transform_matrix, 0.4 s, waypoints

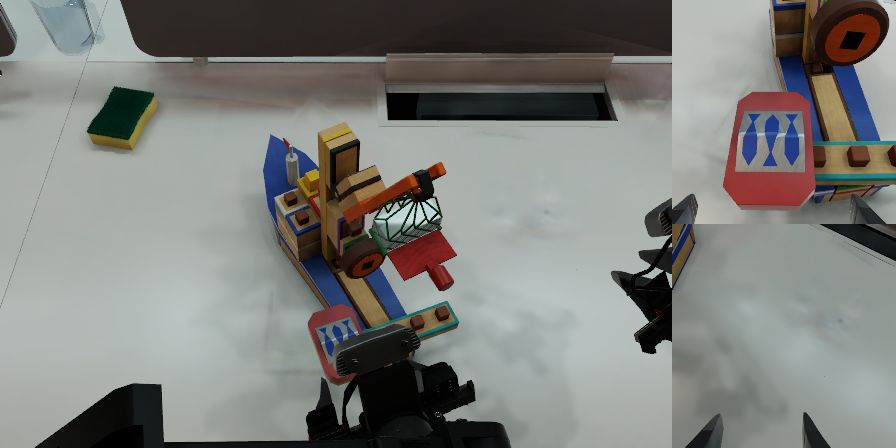R 322 -300 187, 65 41 -65, 58 -81 7, 39. L 231 -27 117, 80 33 -50, 38 -92 0, 73. Camera -3 -8 719, 57 2 -82, 3 -100 0
right matrix: 0.494 0.583 0.645 0.322 0.421 -0.809 0.409 -0.300 0.761 0.069 -0.645 0.187; gripper: 0.039
left matrix: 0.465 0.384 0.798 0.231 0.189 -0.923 0.334 -0.027 0.865 -0.005 -0.502 0.117; gripper: 0.073

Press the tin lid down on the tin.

right matrix: 0.546 0.530 0.649 0.323 0.342 -0.848 0.404 -0.306 0.765 0.002 -0.644 0.190; gripper: 0.040
left matrix: 0.455 0.378 0.807 0.232 0.175 -0.926 0.335 -0.027 0.873 -0.011 -0.487 0.120
